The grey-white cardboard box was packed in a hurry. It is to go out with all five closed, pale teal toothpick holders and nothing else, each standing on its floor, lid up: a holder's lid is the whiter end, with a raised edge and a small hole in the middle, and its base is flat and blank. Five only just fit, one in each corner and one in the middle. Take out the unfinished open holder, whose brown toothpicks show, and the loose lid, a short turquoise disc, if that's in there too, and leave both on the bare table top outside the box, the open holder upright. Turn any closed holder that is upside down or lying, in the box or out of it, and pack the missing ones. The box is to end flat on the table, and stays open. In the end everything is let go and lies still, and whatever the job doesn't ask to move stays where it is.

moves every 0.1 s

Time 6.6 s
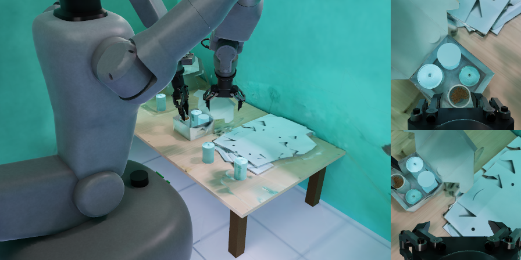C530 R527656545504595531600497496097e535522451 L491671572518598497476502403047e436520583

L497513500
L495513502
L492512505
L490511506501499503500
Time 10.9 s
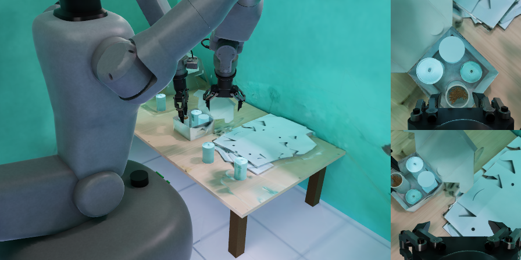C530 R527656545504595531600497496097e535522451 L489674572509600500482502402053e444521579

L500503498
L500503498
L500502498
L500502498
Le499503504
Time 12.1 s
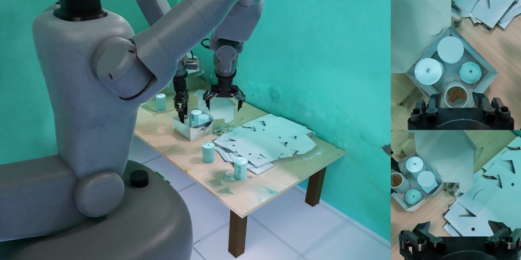C530 R527656545504595531600497496097e535522451 L489675571509600500482501402053e444522580

R500500500500500500463 L500500500500500501460
R500500500500500500463 L500500500500500501460
R500500500500500500472 L501500499500500500460
R500500500500500500491 L500500499500500500461
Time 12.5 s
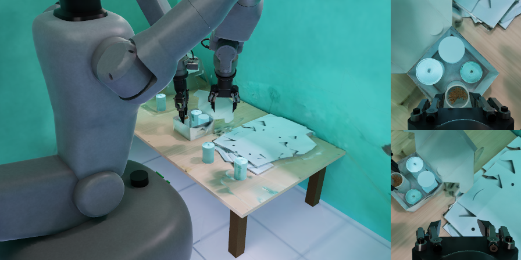C530 R527656545504595531600497496061e535522451 L490675572508600500482502402041e443522580

L500500499500500500461
L500500499500500500460
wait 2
L500485499
L500470499
L503467501
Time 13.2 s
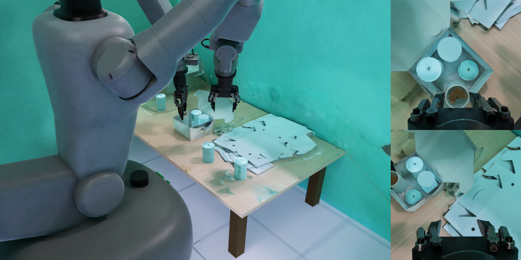C530 R527656545504595531600497496061e535522452 L489669571507600500482501402041e441518578

R491504512e495499517 L503470502
R482508523e494504530 L501470501
R477511528 L503467502
R483507519 L503477501e492482484
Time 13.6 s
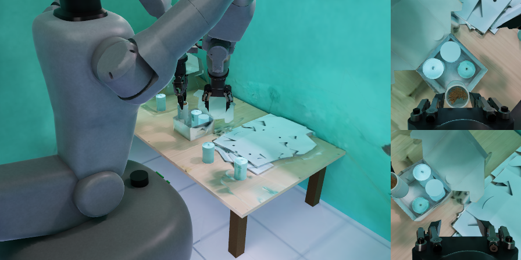C530 R521659553504595531600497495061e533524460 L489658571508600500482501402041e434511574

R484507520 L501482503500501499490e494484484
R481509525e505519522 L495481506
R476511530e506525525 L494478508501502499490
R482506520 L497485505
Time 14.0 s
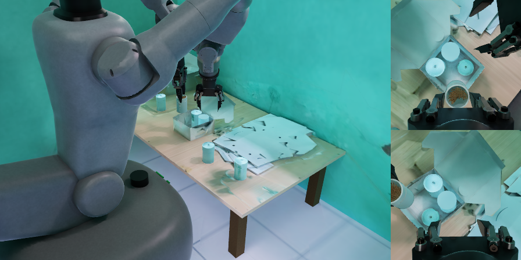C530 R514663562504595531600497495061e534530469 L488652572508600499480501402041e430506570

R487511519 L489495510500504500490e493493493
R487519522e506528521 L480501515500507500490e492494496
R485521522e508534520 L478502517501507500490
R490510513 L477506516500507500490
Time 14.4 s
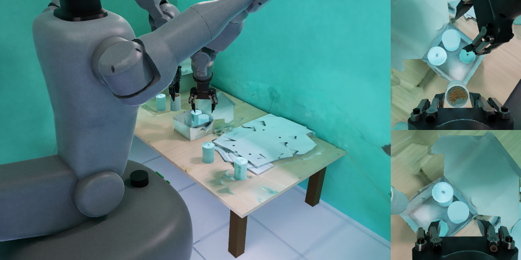C530 R509669569504595531600497496061e536538475 L481653577508600499469501405041e427505570

R497501506 L475510518500509499490
L472513520500509499490
Re509512495 L472515518500509500490
Re510514494 L472516518500509501490
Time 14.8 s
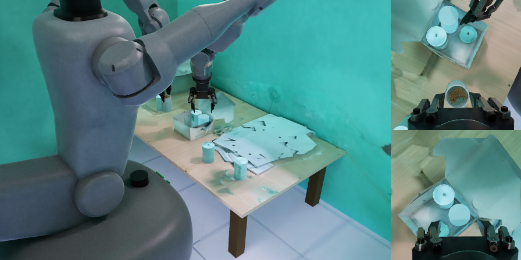C530 R509669570505595531600496496061e537541476 L472658584509600498457502410041e423507575

L473517516499509501490
L478520512499507501490
L485521510500506500490
L489519508500505500490e499513514
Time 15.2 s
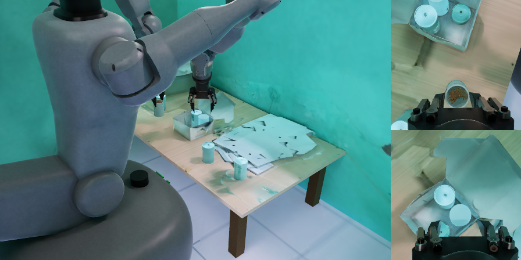C530 R509669570504595531600497496061e538543475 L464666589508600497446501416041e423512580

Re505508496 L492511505e497509510
Re506509496 L497509503
L499511502500501500490
L499511501
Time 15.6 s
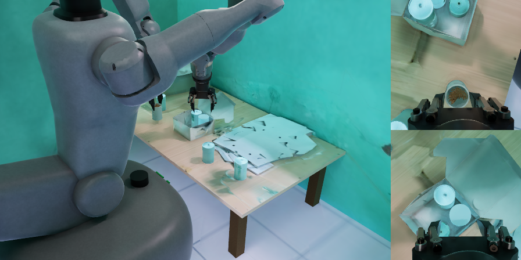C530 R509669570504595531600497496061e540545474 L462671590508600496444501417041e423515583

L500508501
L500506501
L500506501
L500506501
